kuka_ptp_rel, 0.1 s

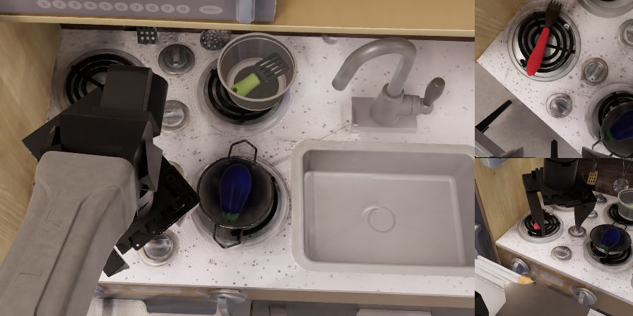R joints -3 90 63 -55 -9 -47, 268 -20 109, 14 15 -98, 70 -71 0, 71. Camera 70 -128 798, 41 2 -91, 5 -100 0

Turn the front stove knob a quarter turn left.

PTP_REL {A1 -0.05, A2 0.08, A3 0.12, A4 -0.11, A5 -0.03, A6 -0.12}
GRIP(72.8)
